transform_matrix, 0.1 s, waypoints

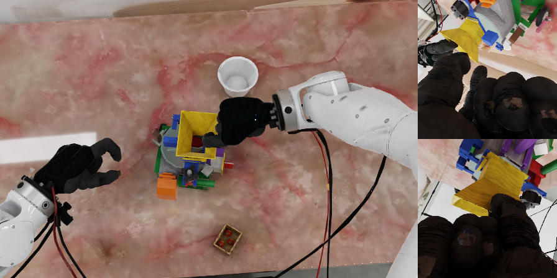R 431 -61 233, -30 47 -83, -19 -88 -43, 0, tips 24 -140 189, 13 -153 189, 8 -122 129, 21 -120 123, 32 -118 111. L 389 128 268, -8 -96 -28, 99 -6 -9, 18, tips -4 127 186, -6 161 189, -1 122 126, 9 123 120, 18 125 100. Camera 79 -20 1214, 34 -3 -94, -9 -100 0
right matrix: 0.935 -0.192 -0.299 0.431 -0.030 -0.881 0.473 -0.061 -0.354 -0.433 -0.829 0.233; gripper: 0.000; thumb: 0.024 -0.140 0.189; index: 0.013 -0.153 0.189; middle: 0.008 -0.122 0.129; ring: 0.021 -0.120 0.123; little: 0.032 -0.118 0.111
left matrix: -0.069 0.994 -0.079 0.389 0.288 -0.057 -0.956 0.128 -0.955 -0.088 -0.283 0.268; gripper: 0.018; thumb: -0.004 0.127 0.186; index: -0.006 0.161 0.189; middle: -0.001 0.122 0.126; ring: 0.009 0.123 0.120; little: 0.018 0.125 0.100

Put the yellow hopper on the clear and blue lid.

right matrix: 0.937 -0.185 -0.297 0.432 -0.021 -0.877 0.480 -0.053 -0.349 -0.443 -0.825 0.233; thumb: 0.023 -0.140 0.189
left matrix: -0.062 0.995 -0.077 0.388 0.286 -0.056 -0.957 0.128 -0.956 -0.081 -0.281 0.267; gripper: 0.020; thumb: -0.003 0.127 0.186; index: -0.006 0.160 0.188; middle: -0.001 0.122 0.125
